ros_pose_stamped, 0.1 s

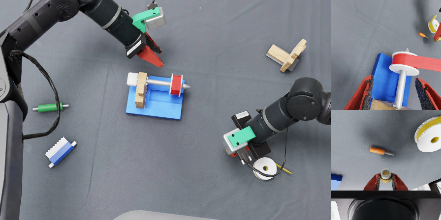R 327 -110 52, -35 46 -81, -84 -53 6, 24. L 515 90 115, -29 -69 -66, -81 -19 55, 46. Camera 206 41 921, 22 2 -97, 9 -100 0
right_pose: {position: {x: 0.3272, y: -0.1104, z: 0.0522}, orientation: {x: -0.829, y: 0.468, z: 0.279, w: 0.122}}
right_gripper: {position: 0.0238}
left_pose: {position: {x: 0.5150, y: 0.0896, z: 0.1149}, orientation: {x: 0.768, y: -0.491, z: 0.073, w: 0.406}}
left_gripper: {position: 0.0459}

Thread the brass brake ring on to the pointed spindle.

right_pose: {position: {x: 0.3412, y: -0.0990, z: 0.0542}, orientation: {x: -0.817, y: 0.487, z: 0.280, w: 0.126}}
right_gripper: {position: 0.0000}
left_pose: {position: {x: 0.5149, y: 0.0895, z: 0.1149}, orientation: {x: 0.767, y: -0.491, z: 0.072, w: 0.406}}
left_gripper: {position: 0.0460}
